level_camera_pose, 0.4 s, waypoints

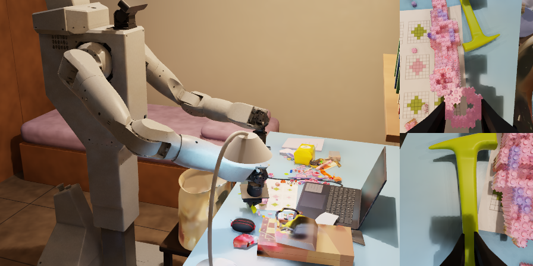R 201 875 1594, -3 88 47, 100 0 7, 9. L 239 806 1784, -12 85 -52, -97 0 22, 35. Base. Camera 905, 0 34 94, 100 0 0
R550719649497588547600500507009 L560702696488585448403500522035 B500500500

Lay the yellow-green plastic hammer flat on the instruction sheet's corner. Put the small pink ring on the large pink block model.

R551721648497588547600500507003 L560702696487585449403499523030
